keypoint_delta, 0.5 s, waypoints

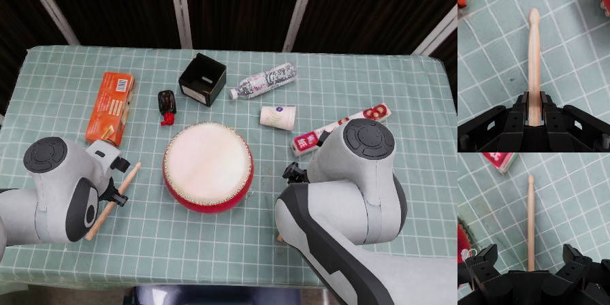R 196 717 170, 0 100 1, 87 0 -49, 85. L -295 805 179, 0 100 1, 88 0 -48, 15. Camera 859, 1 94 35, 100 -1 0

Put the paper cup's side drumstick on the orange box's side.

R500500500496500502504500498 L497528513489499503515500490
